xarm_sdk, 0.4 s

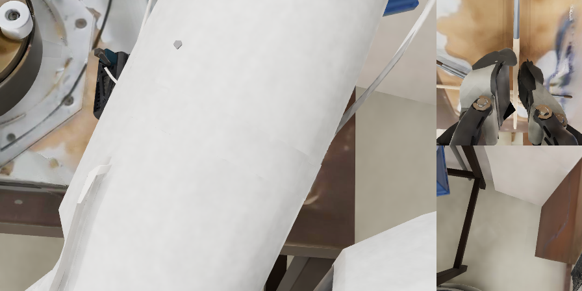R 455 -237 298, 81 13 -57, 17 -99 1, 120. L 371 183 31, 0 -1 -100, 100 4 0, 3. Camera -16 200 845, 40 -3 -92, 7 -100 6
right.set_servo_cartesian([455.3, -236.8, 297.6, 178.8, -55.0, 10.6])
right.set_gripper_position(850)
left.set_servo_cartesian([370.6, 183.4, 31.0, -179.9, 0.5, 92.3])
left.set_gripper_position(21)

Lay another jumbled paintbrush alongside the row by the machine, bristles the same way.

left.set_servo_cartesian([368.3, 187.7, 33.0, -179.6, 0.3, 130.7])
left.set_gripper_position(0)
